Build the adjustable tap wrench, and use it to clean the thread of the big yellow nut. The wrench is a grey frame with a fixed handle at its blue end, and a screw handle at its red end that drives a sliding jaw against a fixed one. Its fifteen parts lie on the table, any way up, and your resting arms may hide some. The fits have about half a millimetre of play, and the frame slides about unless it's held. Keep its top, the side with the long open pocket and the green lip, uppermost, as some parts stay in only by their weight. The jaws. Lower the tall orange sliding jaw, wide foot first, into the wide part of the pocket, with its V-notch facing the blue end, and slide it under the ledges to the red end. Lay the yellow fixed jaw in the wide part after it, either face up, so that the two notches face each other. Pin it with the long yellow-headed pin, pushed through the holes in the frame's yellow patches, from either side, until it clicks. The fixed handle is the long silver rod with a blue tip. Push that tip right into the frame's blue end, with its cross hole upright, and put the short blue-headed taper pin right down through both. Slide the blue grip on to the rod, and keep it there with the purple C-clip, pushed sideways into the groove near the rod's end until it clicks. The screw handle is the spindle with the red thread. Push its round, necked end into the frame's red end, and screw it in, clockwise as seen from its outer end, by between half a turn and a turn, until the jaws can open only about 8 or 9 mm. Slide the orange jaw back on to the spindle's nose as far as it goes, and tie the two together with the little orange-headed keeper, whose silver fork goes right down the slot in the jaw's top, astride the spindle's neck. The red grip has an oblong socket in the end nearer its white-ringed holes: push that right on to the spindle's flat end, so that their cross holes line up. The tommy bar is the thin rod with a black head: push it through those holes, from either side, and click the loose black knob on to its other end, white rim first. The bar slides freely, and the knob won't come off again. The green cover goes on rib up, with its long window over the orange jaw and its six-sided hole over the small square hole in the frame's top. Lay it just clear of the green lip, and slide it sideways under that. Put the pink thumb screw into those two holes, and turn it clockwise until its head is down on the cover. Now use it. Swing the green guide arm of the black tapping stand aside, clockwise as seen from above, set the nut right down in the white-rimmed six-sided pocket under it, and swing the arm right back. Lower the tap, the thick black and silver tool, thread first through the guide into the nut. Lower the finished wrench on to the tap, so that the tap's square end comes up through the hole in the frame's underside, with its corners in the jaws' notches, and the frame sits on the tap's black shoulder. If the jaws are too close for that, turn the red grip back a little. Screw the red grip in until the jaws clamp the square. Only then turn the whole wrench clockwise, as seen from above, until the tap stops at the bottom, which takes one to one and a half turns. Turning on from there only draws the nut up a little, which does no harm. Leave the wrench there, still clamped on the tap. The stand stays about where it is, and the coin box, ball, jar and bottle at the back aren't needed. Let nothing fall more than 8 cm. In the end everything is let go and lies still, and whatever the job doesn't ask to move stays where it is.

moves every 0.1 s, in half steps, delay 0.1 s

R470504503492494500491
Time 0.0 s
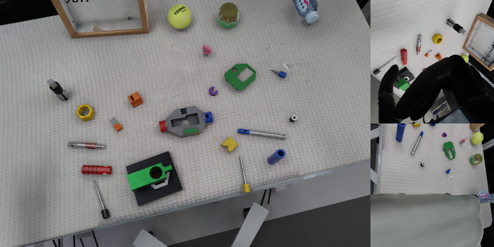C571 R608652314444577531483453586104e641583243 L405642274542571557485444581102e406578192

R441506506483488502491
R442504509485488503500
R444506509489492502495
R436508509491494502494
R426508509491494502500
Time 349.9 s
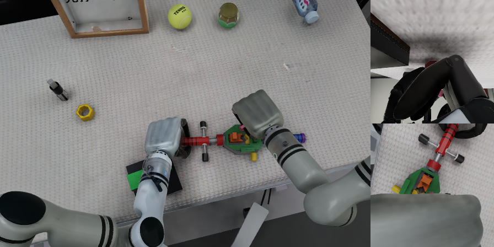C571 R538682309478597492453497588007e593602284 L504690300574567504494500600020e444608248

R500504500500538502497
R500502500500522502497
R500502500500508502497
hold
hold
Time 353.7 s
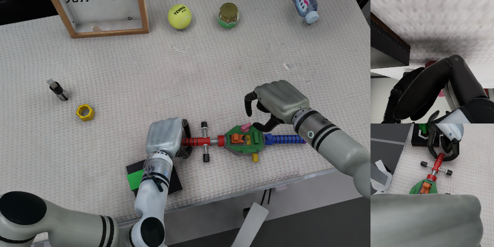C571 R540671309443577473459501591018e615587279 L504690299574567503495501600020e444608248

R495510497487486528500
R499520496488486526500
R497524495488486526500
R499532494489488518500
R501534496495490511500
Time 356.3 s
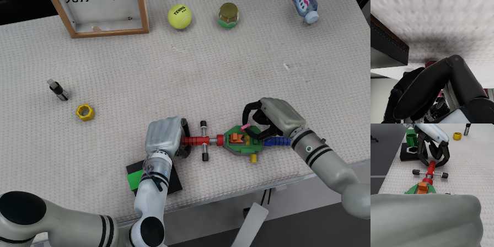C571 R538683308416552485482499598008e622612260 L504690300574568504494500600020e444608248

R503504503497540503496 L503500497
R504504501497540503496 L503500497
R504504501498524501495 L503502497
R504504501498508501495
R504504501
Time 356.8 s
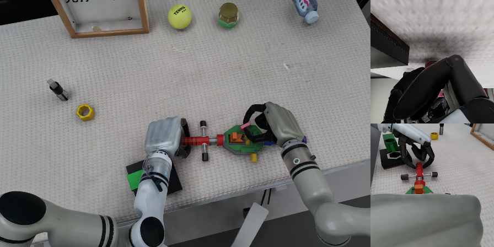C571 R538682308414550508508499600010e615624252 L504690300574567504494500600020e444608248

R504504501
R504504501
R504504501
R504504501
R504504501
R504504501
R504504501
R504504501
R504504501
R504504501
R504504501500502500514 L502500499500500500514
R502502500500500500508 L502500499500500500509
R504500501500500500518 L500498500500500500521
R504498499500500500517 L495492503500500500518
R502468499500500500510 L489464510502498500510
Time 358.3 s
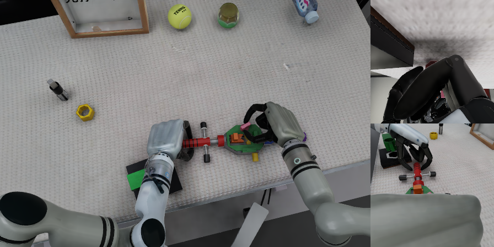C571 R539683308414550508509499600020e616623253 L506691298574567502496502600030e443607248

R500440498 L484438515504496501500
R512444526 L485438519507506504505
R523462549 L484452517509518506505
R518480535 L482462514511528507507
R502492509 L479468511510532509507
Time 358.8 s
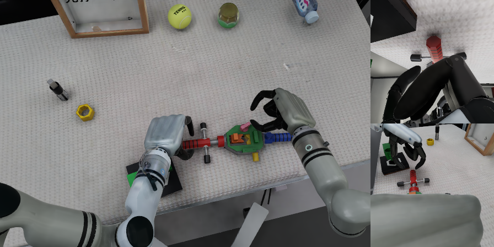C571 R542673313414551508509499600023e619618256 L505680297573568494507501600035e438598250

R497500497 L475472508510534511508
L476472506510534509507
L472474505510534509507
L470474505512534509506
L468476505512534509507
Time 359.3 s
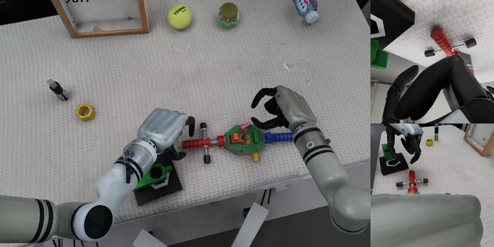C571 R542672314414550508509500600023e620617256 L502675294564572475540497592041e430585250

L468478503512534509507
L468478503512534509508
L472478504512536509506e494462499
L474480504514536510507e506460510
L475482502514538510507
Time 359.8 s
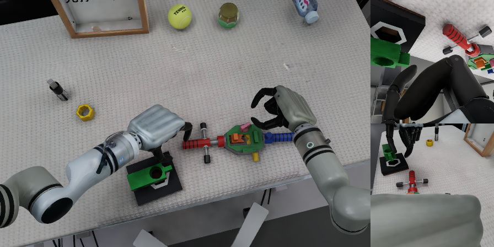C571 R542672314414550508509499600023e620617256 L496672291549577460567496575046e426577247

L479484501513538507508
L483486502515540508506
L487488501513540507506
L492490500511540507505
L496496499509540504500
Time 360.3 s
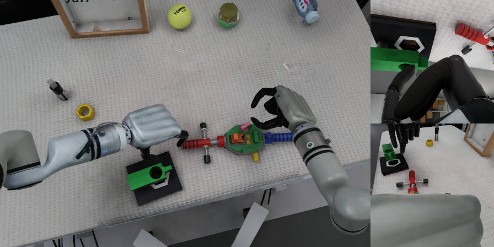C571 R542672314414550508509499600023e620617256 L491671289528583452588498548052e432572252

L499500498509540504500
L505514497508530502500
L509522498506522501500
L512524493502512499500
L517518490
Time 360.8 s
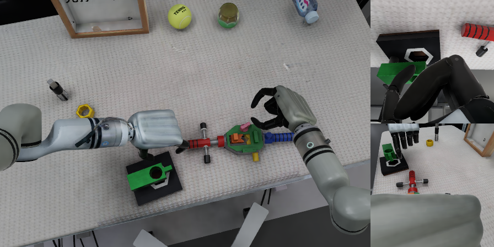C571 R542672314414550508509499600024e620617256 L490675288512587451597501525052e438576257

L526504478
L534494471
L531488464
L528486462
L519486457
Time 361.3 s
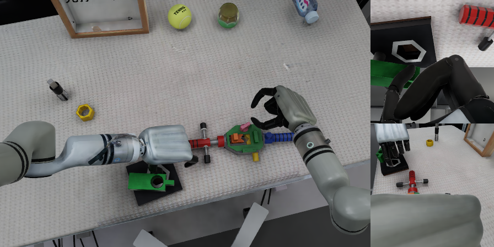C571 R542672314414550508509499600024e620617256 L496678280511587451597501523052e437577256

L511488455
L498490456
L492490457
L487490468
L485492478
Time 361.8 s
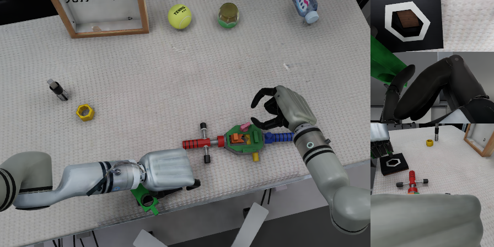C571 R542672314414550508509499600024e620617256 L496678267511586451597500523052e431574252

L486488488
L491482494
L499472506
L505468514
L506468516
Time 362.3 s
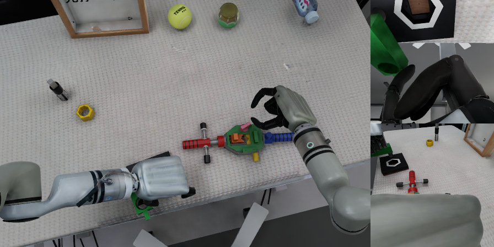C571 R542672314414550508509499600024e620617256 L493675263511586450597501523052e429571250

L509472515
L507476514
L507476514
L507476514
L509476515
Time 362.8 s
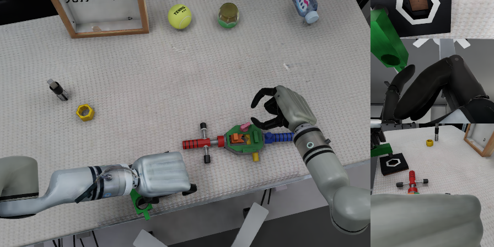C571 R542672314414550508509499600024e620617256 L494671264511586450597501523052e429567250

L509480515
L507484512
L506488510
L504490509
L504490509
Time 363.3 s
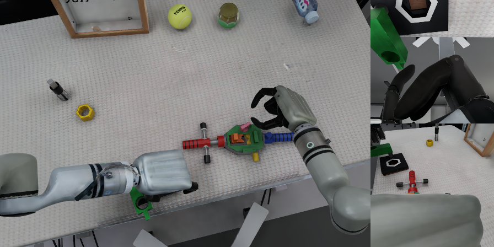C571 R542672314414550508509499600024e620617256 L494669265511586451597501523052e430566250

L506490510
L504492507
L501494504
hold
hold
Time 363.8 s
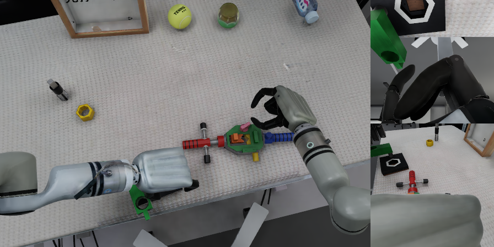C571 R542672314414550508509499600024e620617256 L495668266512587451597499523052e429565250

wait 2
L486500513513490507500
L473502526523482514500
L455504534518478513500
L447504541514482510500
L445504546516484510500
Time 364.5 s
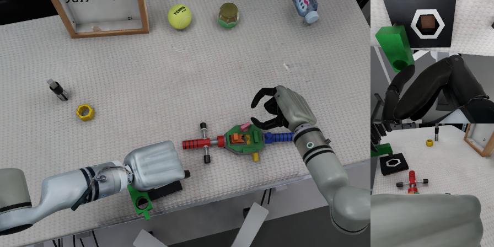C571 R542672314414550508509499600024e620617256 L489668272509593466594503533052e423564244

L445504546514486510500
L446504544513488507500
L445506546513490507500
L466504531507492504500
L466504531509492504496
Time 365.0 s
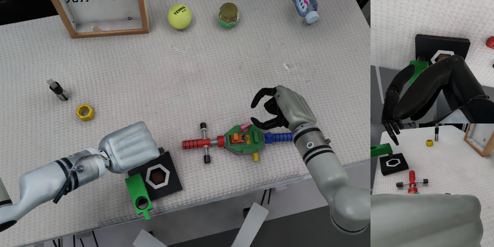C571 R542672314414550508509499600024e620617256 L475669284505597478590505543052e419565240

L456504539511492507500
L446508544511490507500
L468504529507494504500
L469506527507494504500
L458508539511492505500
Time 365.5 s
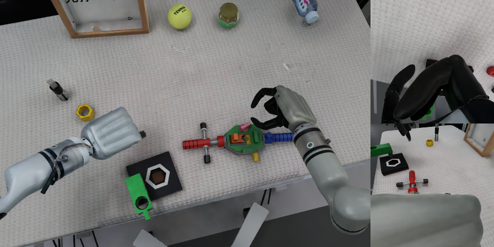C571 R542672314414550508509499600024e620617256 L465670293501599487587505550052e418567238

L445510546511490507500
L469508527505494503500
L471508528507494504500
L460512538511492505500
L448514545513488507500
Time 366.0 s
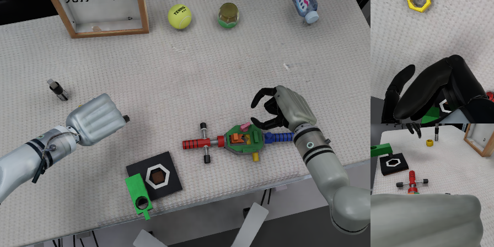C571 R542672314414550508509499600024e620617256 L454672303497600496583505556052e417571238

L469510527507494504500
L473512524509492504500
L466516531513492507500
L465518526509488504500
L474512522509492504500
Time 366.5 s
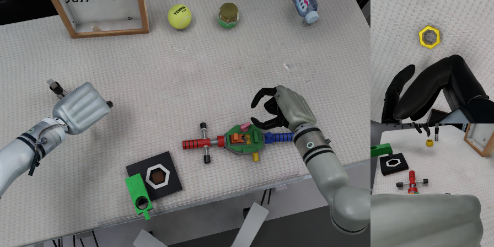C571 R542672314414550508509499600024e620617256 L444675312490599506578504562052e417578237

L484510515506494501500
L487514511507494504500
L491516510509494504500
L493518504506492501500
L493514504506492501500
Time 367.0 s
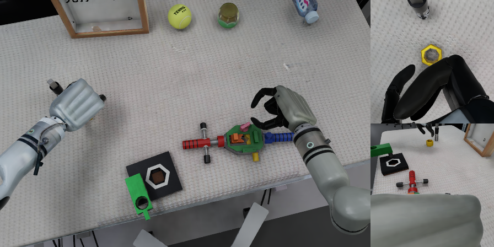C571 R542672314414550508509499600024e620617256 L439677317486598514574502567052e416585235

L493512504505494503500
L495514503505494503500
L495514505506494501500
L498512501
L500504500
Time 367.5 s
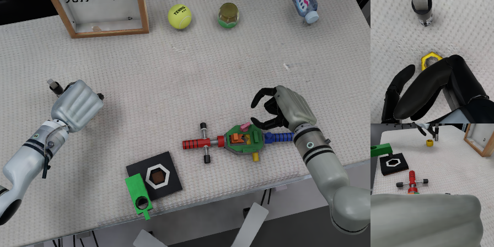C571 R542672314414550508509499600024e620617256 L437680318482597518571500570052e417590233

hold
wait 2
L500522498500498502500
L500544498500496502500
L503550497
L505544495
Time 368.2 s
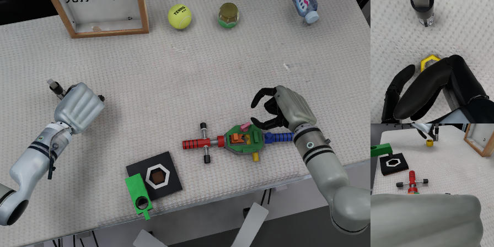C571 R542672314414550508509499600024e620617256 L437685319481597518569500572052e418595233

L503526497500500500486
L502514499500500500486
L500504500500500500460
L502502499500502500462
L503502497500502500467
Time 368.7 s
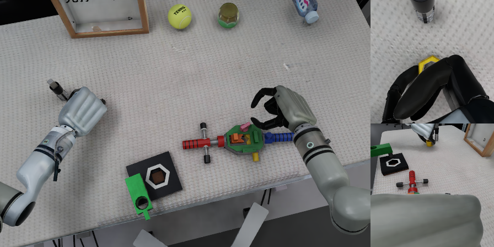C571 R542672314414550508509499600024e620617256 L437689319481597518569500572037e421599233

L500502498500500502467
L500502498500500502467
L500492498
L499482498
L498464501
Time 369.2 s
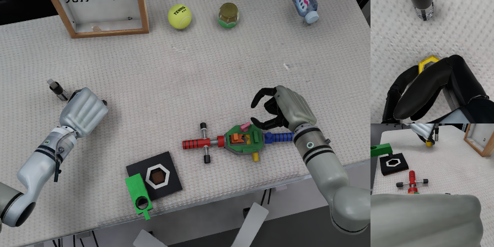C571 R542672314414550508509499600024e620617256 L438688318481597518570500572037e420598233

L495452503
L495468503
L493488502
hold
hold
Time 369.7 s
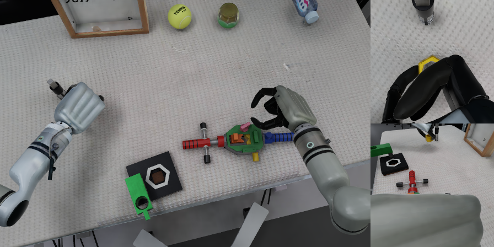C571 R542672314414550508509499600024e620617256 L437682318481597518569500572037e417593232

hold
L526494488500510500490
L553490476500520500490
L544492482500516500490
L542490481500510500490
L554490474500510500490
L554494474500508498490
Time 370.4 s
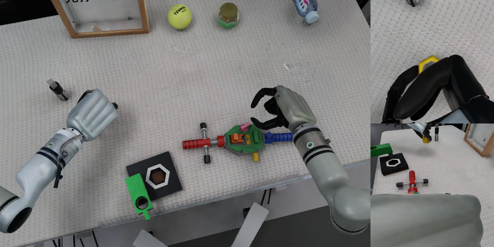C571 R542672314414550508509499600024e620617256 L448680313483596520577500563037e416590232

L549496475500508500490
L559496471498508500490
L553496476499508498490
L544502480499506498490
L542506479500508500490
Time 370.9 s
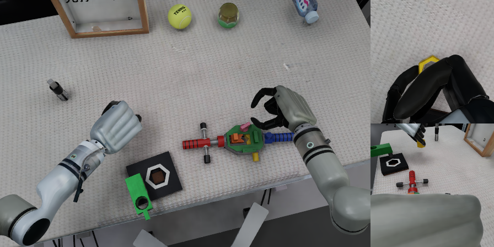C571 R542672314414550508509499600024e620617256 L461679307484596521582501557037e416591231

L542506479499508498490
L532506485
L521506489500504500490
L516508492500504498490
L512512495500506500490
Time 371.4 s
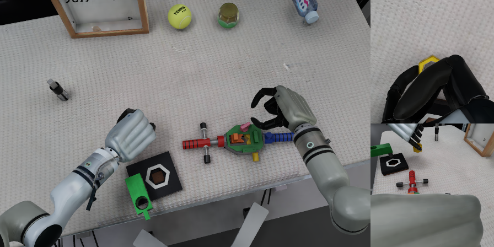C571 R542672314414550508509499600024e620617256 L469681303486597522585500553037e416593230

L512514495
L511510497502504500490
L514510495500506498490
L512510495
L509508496501506502490
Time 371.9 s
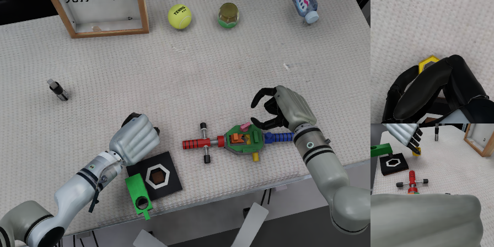C571 R542672314414550508509499600024e620617256 L472684302488597522587500550037e418595231

L507504498
L504502499
hold
hold
L502512500500500498490
L502524500
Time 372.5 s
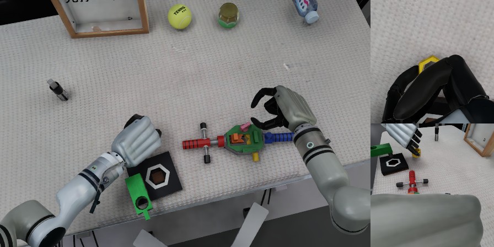C571 R542672314414550508509499600024e620617256 L472685301487597523588500548037e418596232

L502524499
L504518499
R488498499501486496506 L502510500502498500514
R476498496502474492506 L502504499500498500508
R452498492504470491509 L502500499499500498521
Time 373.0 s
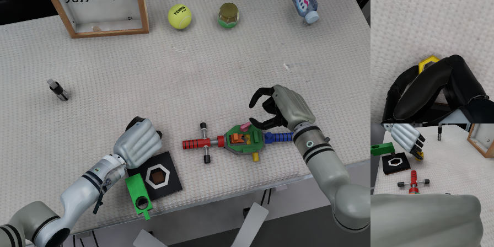C571 R540672313414552503502499600026e620615258 L472689302487596523588500548037e420599232

R437500489504470491508 L500498498500500500518
R443500490501476494505 L499496498501500502510
R445500491501480496507 L499484498500500500505
R436500491501480494507 L498472501
R425498488501478496505 L497466503
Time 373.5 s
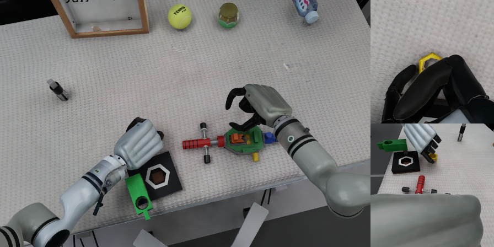C571 R526672311420558485480497598033e615612267 L473687301488596523588500548049e419598232

R425500488501480496508 L495460497
R427502488501482494508 L490452491
R425500486501482496505 L486450490
R427500488501482496508 L475464475
R427502488501480496508 L466476461
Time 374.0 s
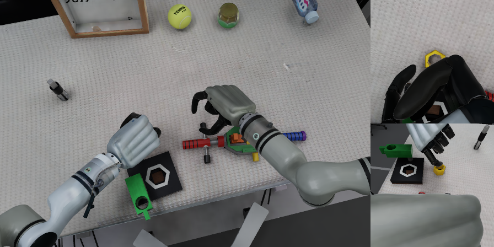C571 R508672308426562473463497593040e603612275 L472676299488596524588499548049e414589229

R425502486501480496505 L460482453
R425504486501480496507 L462486454
R425506486501480496507 L462492454
R427506486503480495505 L464496452
R455504489501488496500 L478496472
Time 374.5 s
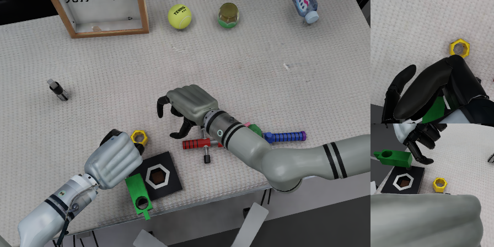C571 R489673306435565461447497585046e589610281 L463672287488596524588499548049e410582222

R464506489500486498506 L484498480
R460512494501484496506 L485498478
R455508491501482496500 L481502475
R463506491501486496500 L484500482
R473506493501490496500 L489500487
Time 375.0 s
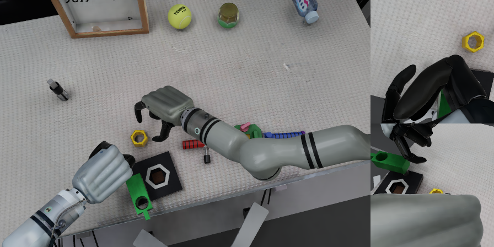C571 R479675304443568454436498577048e580607283 L459672281488596523588499548049e408580218

R479508493500488498500 L494500492
R484510496500488498500 L497500497
R488510497501488496500
R487510495501488496500
R488510497500490498500
